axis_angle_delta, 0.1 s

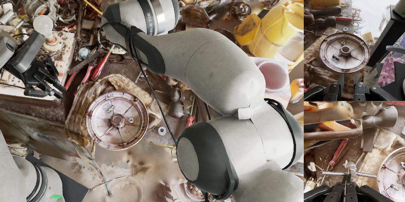R 504 223 115, -11 -5 -99, -96 -25 12, 3. L 266 372 158, 3 -71 -70, -96 -22 18, 22. Camera 46 -60 1013, 35 19 -92, 48 -88 0

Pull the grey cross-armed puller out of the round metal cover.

right position: 0.2 -0.1 -0.3; rotation: -0.17 -0.37 -0.91 0.8; gripper: 0.0
left gripper: 2.2
